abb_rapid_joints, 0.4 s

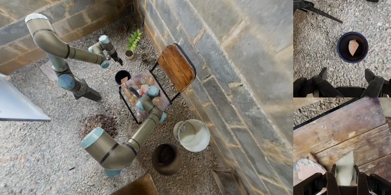R joints 107 -65 102 -125 -86 -136, 516 -73 491, -5 5 -100, -44 -90 -2, 41. L joints 88 -68 130 -156 -107 -22, 464 426 414, 6 -28 -96, -32 90 -29, 87. Camera 387 -241 1620, 10 16 -98, 84 -54 -1
T_ROB_R: MoveAbsJ [106.8,-64.8,101.6,-125.5,-86.3,-136.4], vmax, fine, tool0;
T_ROB_R: g_MoveTo 41.4;
T_ROB_L: MoveAbsJ [87.8,-67.9,129.6,-156.3,-106.8,-21.5], vmax, fine, tool0;
T_ROB_L: g_MoveTo 86.8;

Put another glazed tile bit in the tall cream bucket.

T_ROB_R: MoveAbsJ [106.9,-65.7,101.0,-124.2,-86.3,-136.4], vmax, fine, tool0;
T_ROB_R: g_MoveTo 1.7;
T_ROB_L: g_MoveTo 87.6;
